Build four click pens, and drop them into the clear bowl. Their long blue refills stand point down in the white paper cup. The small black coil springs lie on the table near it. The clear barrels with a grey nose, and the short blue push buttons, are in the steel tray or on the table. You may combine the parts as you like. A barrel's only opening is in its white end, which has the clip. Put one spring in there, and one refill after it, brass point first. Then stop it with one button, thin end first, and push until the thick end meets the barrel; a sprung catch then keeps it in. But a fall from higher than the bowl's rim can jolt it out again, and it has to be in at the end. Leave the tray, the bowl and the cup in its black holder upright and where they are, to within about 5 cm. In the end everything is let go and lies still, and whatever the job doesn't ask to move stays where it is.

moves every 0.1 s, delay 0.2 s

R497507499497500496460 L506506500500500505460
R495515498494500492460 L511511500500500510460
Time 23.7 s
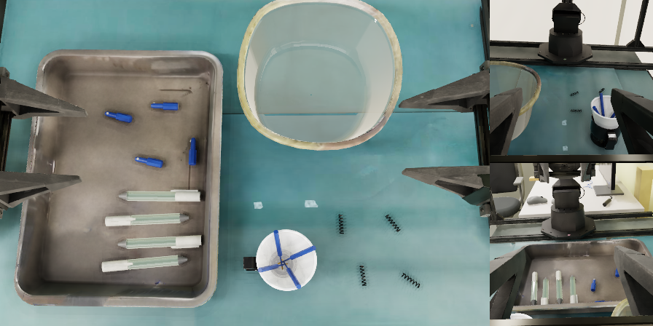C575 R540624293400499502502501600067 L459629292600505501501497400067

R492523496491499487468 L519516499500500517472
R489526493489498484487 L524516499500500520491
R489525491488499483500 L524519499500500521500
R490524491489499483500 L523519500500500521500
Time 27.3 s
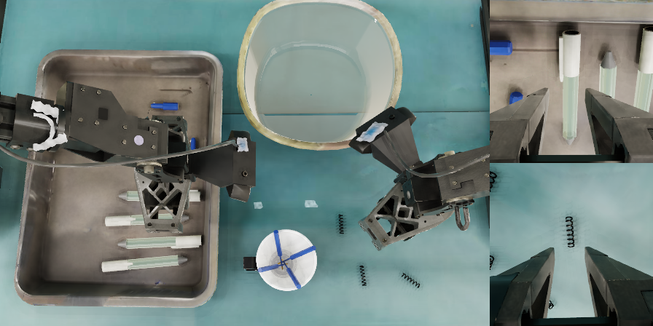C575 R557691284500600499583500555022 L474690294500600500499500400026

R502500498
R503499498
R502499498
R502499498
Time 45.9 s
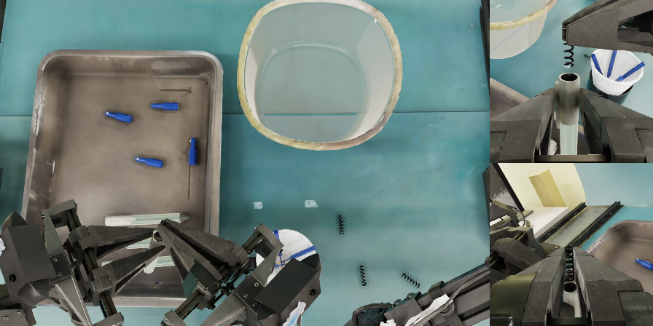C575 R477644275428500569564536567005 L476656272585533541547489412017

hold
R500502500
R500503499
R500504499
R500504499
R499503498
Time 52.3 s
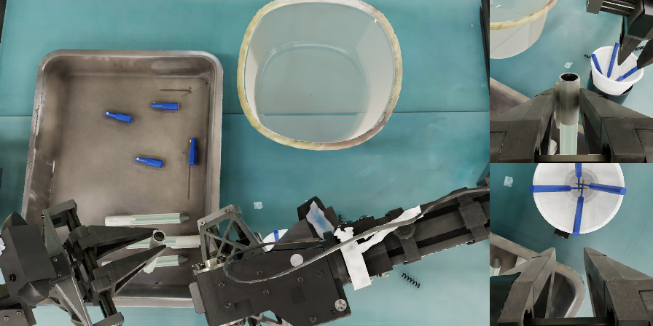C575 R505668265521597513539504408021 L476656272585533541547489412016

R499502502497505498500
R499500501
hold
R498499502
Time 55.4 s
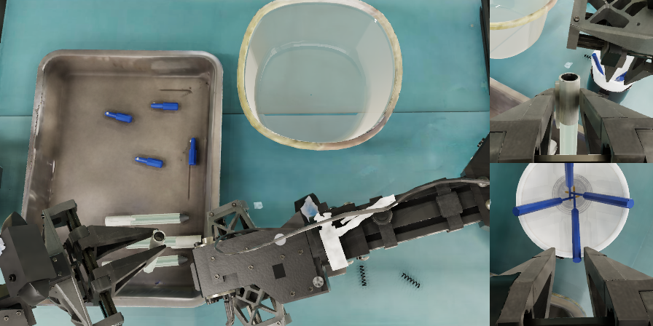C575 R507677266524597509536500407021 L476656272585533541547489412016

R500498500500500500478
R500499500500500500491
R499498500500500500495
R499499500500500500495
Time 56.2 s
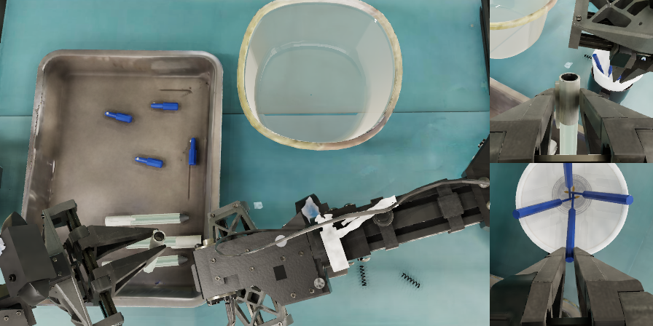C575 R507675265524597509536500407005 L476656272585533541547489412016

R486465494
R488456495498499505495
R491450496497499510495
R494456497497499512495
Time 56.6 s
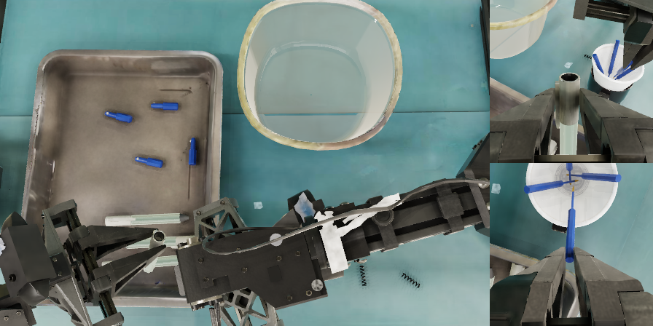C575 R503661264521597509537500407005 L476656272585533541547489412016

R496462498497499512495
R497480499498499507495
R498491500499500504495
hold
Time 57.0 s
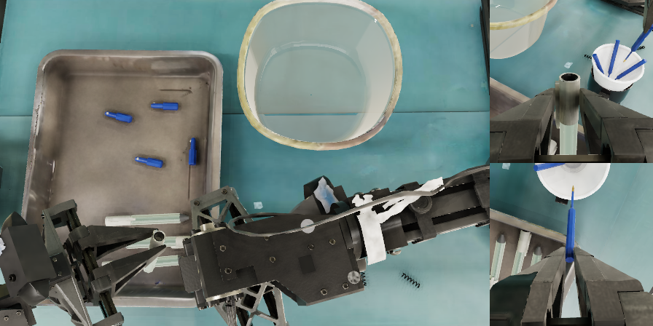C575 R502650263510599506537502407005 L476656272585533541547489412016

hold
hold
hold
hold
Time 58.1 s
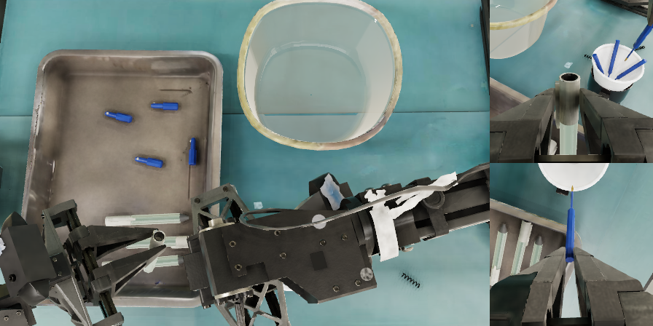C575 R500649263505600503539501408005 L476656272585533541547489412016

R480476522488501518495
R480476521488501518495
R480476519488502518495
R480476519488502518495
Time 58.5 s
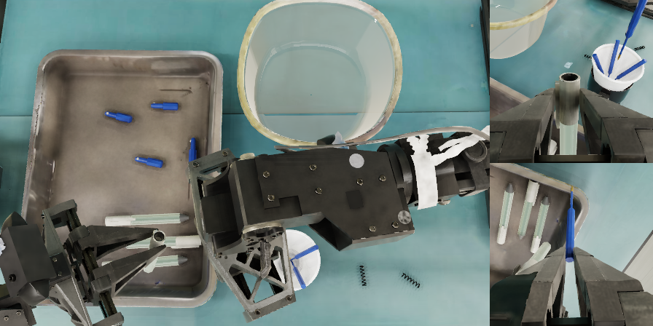C575 R494639269481598489540497408005 L476656272585533541547489412016

R480476518487503518495
R480476519487504517495
R480477518486504517495
R480477518485505517495
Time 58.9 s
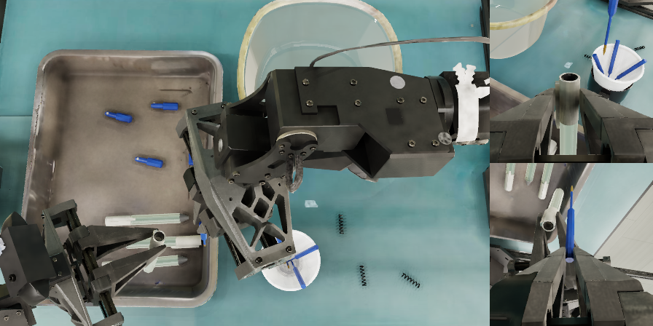C575 R487629275460588475539492408005 L476656272585533541547489412016

R484488513489504511495
R488499507494503506495
R491507502496502503495
R493507500497501502495
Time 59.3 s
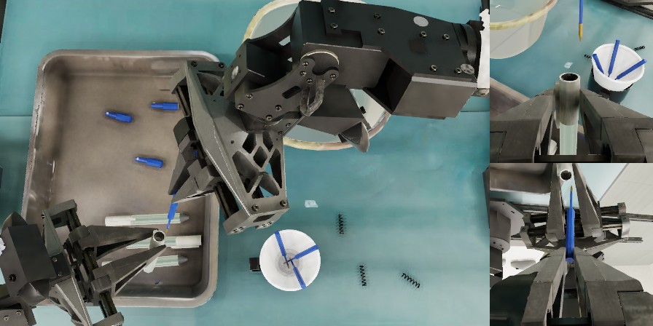C575 R483625279448580468536487408005 L476656272585533541547489412016

R495505502
R496503502
R496502502
R497502503
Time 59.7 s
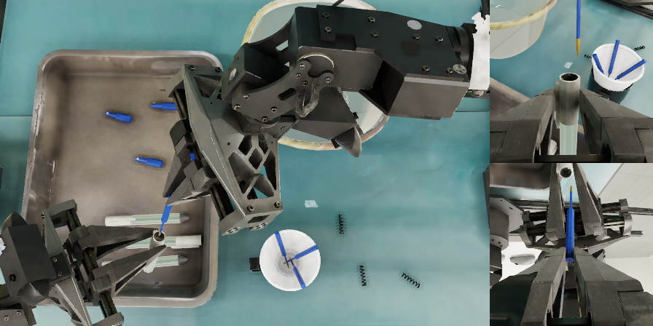C575 R482626278447578467537486408005 L476656272585533541547489412016

R497502503
R497502502
R498503503
R498503502
R498503501
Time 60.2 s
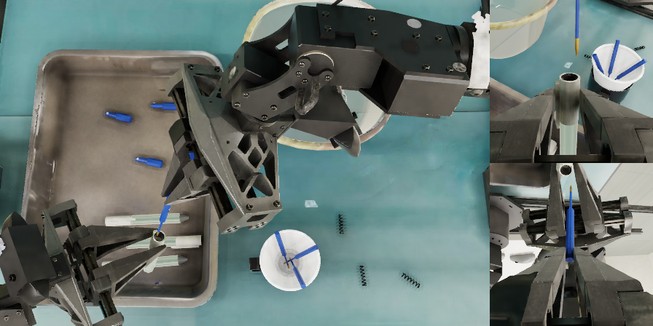C575 R482626279447578467536486408005 L476656272585533541547489412016

R498503500
R499502500
hold
hold
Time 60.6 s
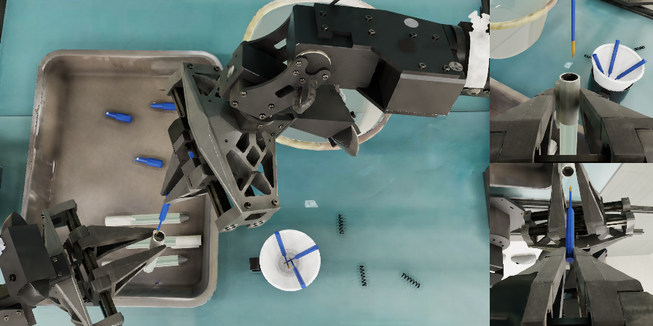C575 R482627279447578467536485408005 L476656272585533541547489412016

hold
R500502500
R500506500
R500506500
R501508500
R502510500
R502509500
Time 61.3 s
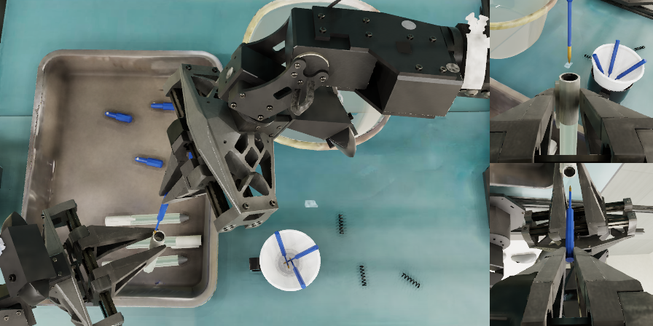C575 R481628279447578467536486408005 L476656272585533541547489412016

R501509499
R500508499
R500508499
R500509497
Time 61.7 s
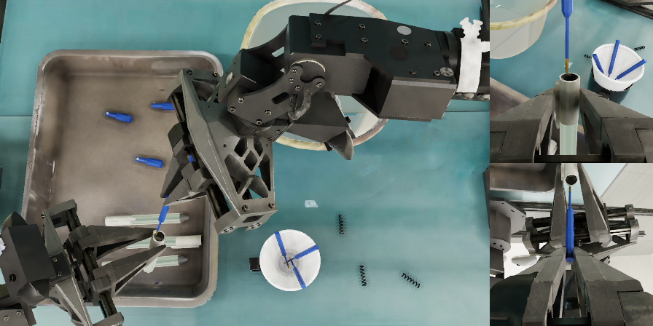C575 R481630279446578467536486408005 L476656272585533541547489412016

R500510497
R500510497
R499511496
R499514496
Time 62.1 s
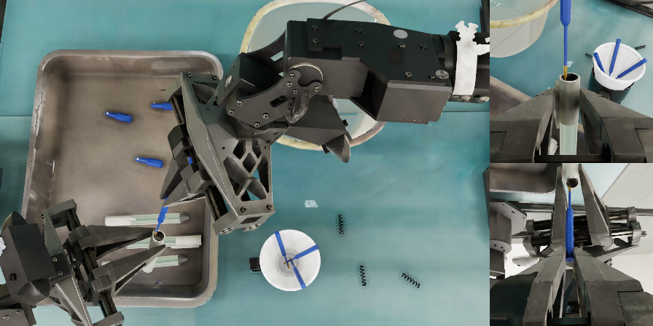C575 R481632279446577467536485408005 L476657272584534541547489413016

R500500500500500500495 L501498499
R500500500 L501498499
R500498500
R500497499
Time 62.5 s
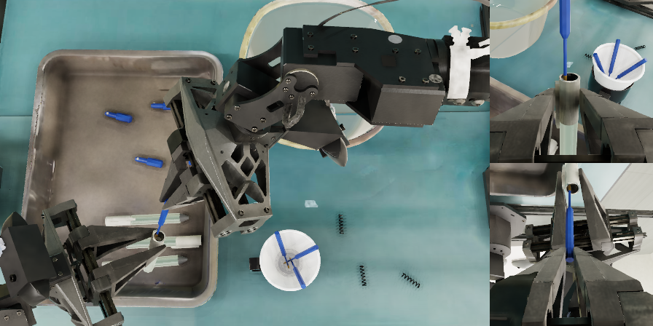C575 R480634278447578467536485408005 L476656272585533541547490412016

R500497499
R501492501
R503487502
R504481504501500500495
R505476506
R503481504
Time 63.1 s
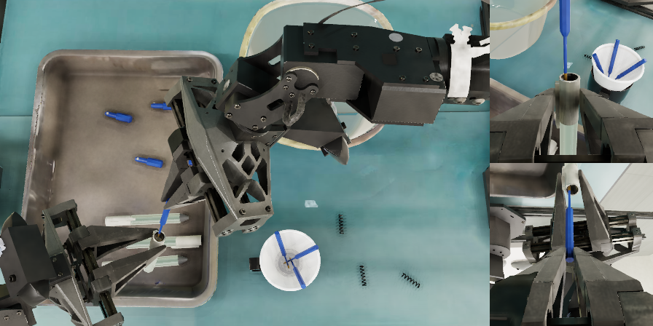C575 R481632279448579467536485408005 L476656272585533541547490412016

R502488502
R501491500
R501491500
R501491500
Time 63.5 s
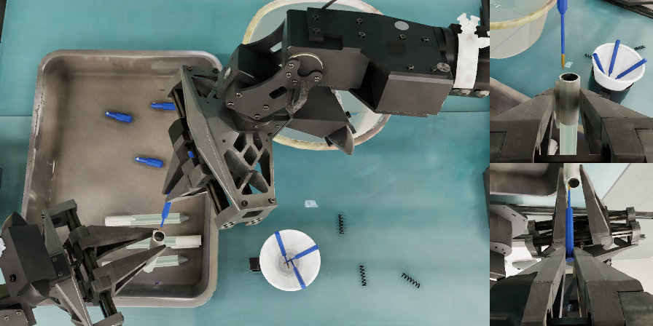C575 R482630280448579467536485408005 L476656272585533541547490412016

R501491500
R501491500
R501491500
R501492500
R500495500
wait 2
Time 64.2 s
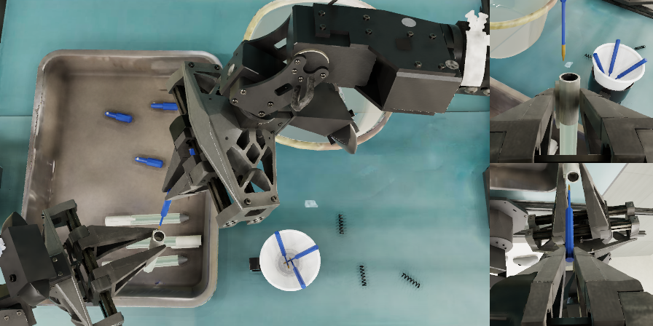C575 R482628280447578467536486408005 L476656272585533541547490412016

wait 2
R501503498
R501506497
R501509497
R502513495499499499495
R502513494
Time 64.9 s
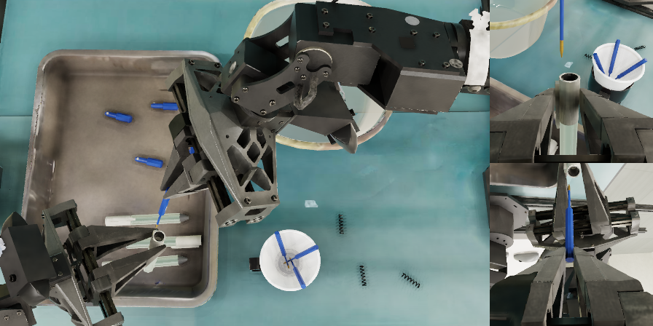C575 R481628280445577468535486407005 L476656272585533541547490412016

R501513494
R501514494
R500514494
R500514492
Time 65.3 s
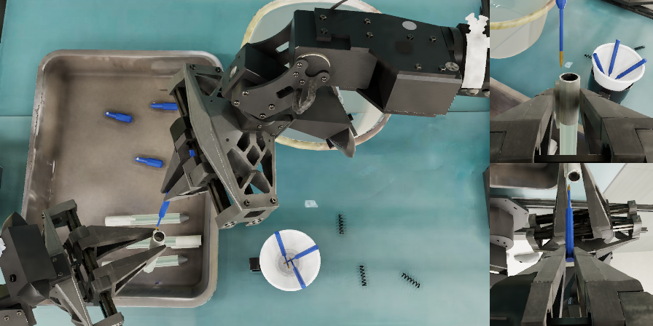C575 R481630280445577467535485407005 L476656272585533541547489412016

R500515492
R501517492
R500519492
R499518492
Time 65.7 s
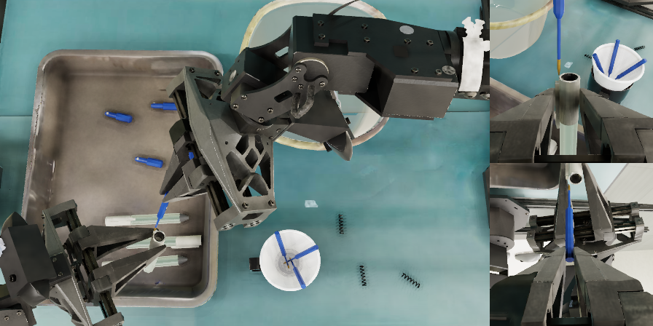C575 R481631280445577467535486407005 L476656272585533541547489412016

R500519491
R500521492
R499523492500498497495
R499522492500498497495
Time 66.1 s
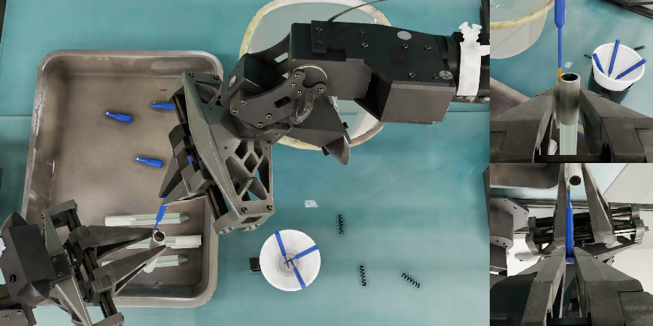C575 R480632279444576467535486407005 L476656272585533541547489412016

R499523491500498497495
R499524491500498497495
R500522491500498497495
R500522492500499497495
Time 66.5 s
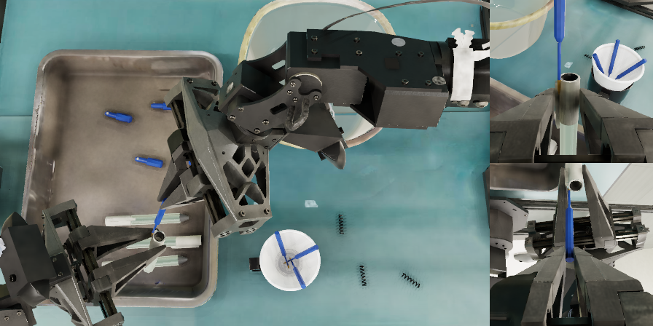C575 R479635278444576467535486407005 L476656272585533541547489412016

R500523492500498497495
R500523492500498497495
R499523492500498496495
R500524491500499496495
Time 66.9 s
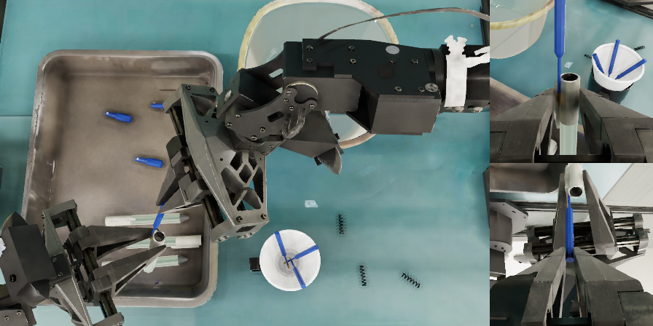C575 R479637278443576467535486407005 L476656272585533541547489412016

R500523490500498497495
R500522491500498497495
R500523491500498497495
R500523492500499496495
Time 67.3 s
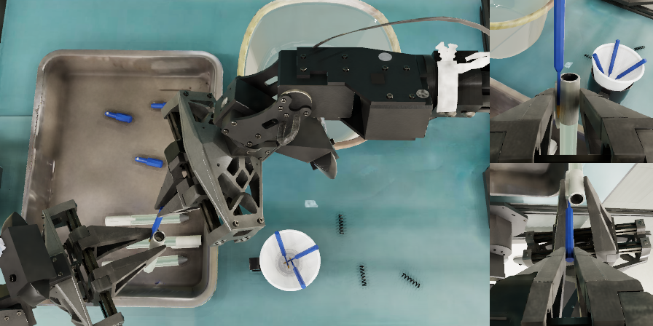C575 R478639277443576467535487407005 L476656272585533541547489412016

R501523491500498496495
R501524491500498496495
R501524490500498496495
R501525489500498496495
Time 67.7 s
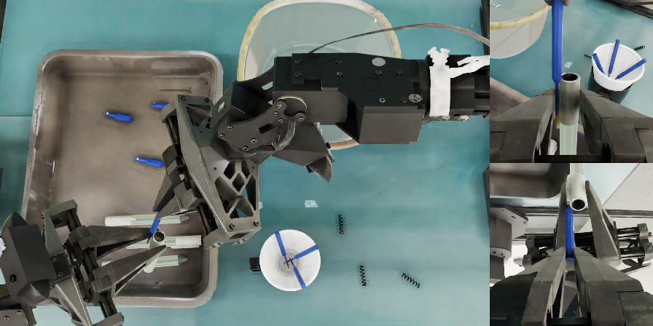C575 R477641277443576468535487407005 L476656272585534541547489412016

R501527489500498496495
R502526490500498496495
R502527489500498496495
R502529489500497496495
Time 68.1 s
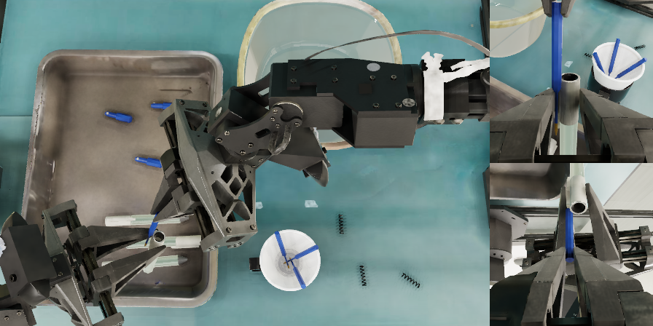C575 R476642276442575467534486407005 L476657272585534541547489412016

R502529490501497495495
R500500500500500500495
R500500500
hold
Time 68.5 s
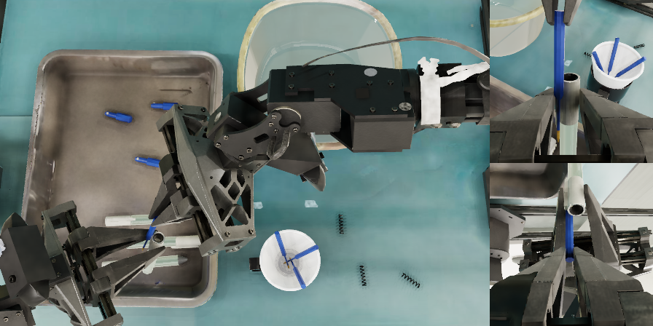C575 R476644275442575467535486407005 L476656271585533541546489412016

hold
L499502501
R502495502 L499502501
R503490503500499499495
R504485504
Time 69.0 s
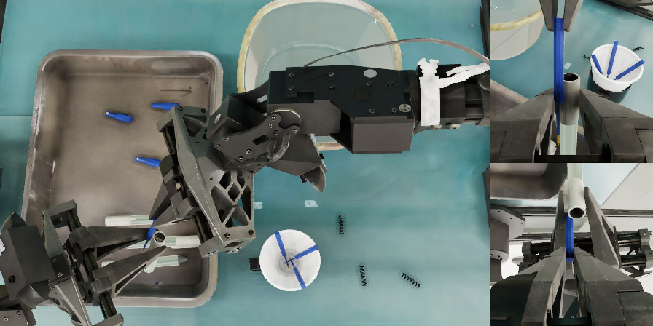C575 R476643275442575467535486407005 L476656272585533541546490412016

R505481505500499499495
R506480504
R506480505501499499495
R505480506501500499495
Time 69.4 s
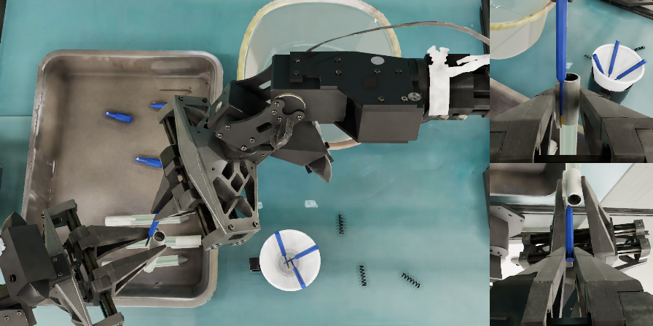C575 R478638276444576466536486408005 L476656272585533541547489412016

R505480506500500498495
R505481506
R505481506
R503490504
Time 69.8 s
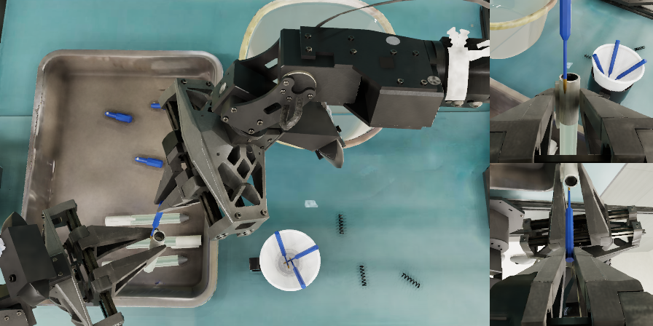C575 R480631278446577466536485408005 L476656272585533541547489412017

R501498502
R499502501
R499502500
R499502500
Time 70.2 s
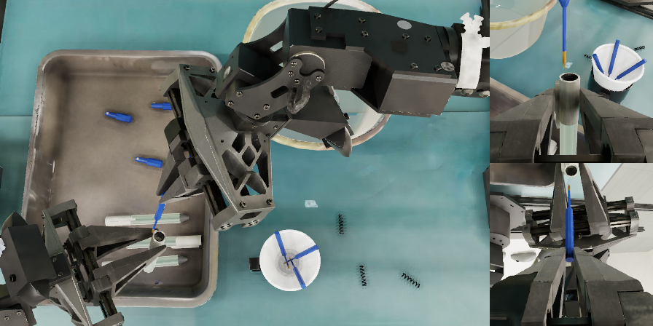C575 R480628279445577466536485408005 L476656272585533541547489412017

R499502500
R499502500
R499502500
R499502500
R500502500
R500502500
R500502500
hold
R500502500
R500503500
hold
hold
R500502500
R500502500
R500502500
R500502500
R500502500
R500502500
R500502500
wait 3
R503503499501500499495
R505505499
R505505499
R505504499
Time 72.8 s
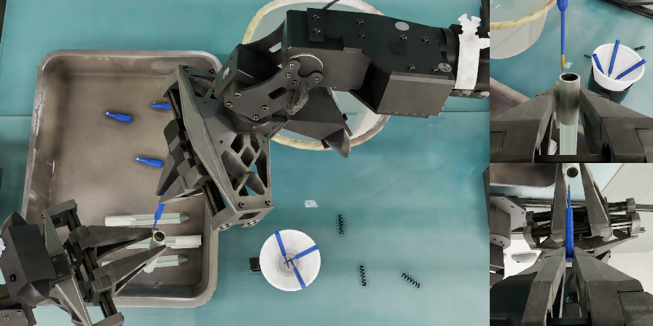C575 R481631279447578467536485408005 L476656272585533541547489412016

R504499498
R503499498
R502500497
R501500497
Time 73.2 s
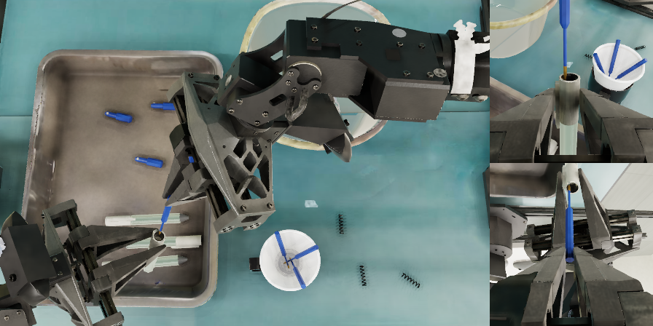C575 R481633279447578467535484408005 L476656272585533541547489412016

R500501497
R500502497
R500502497
R500503496
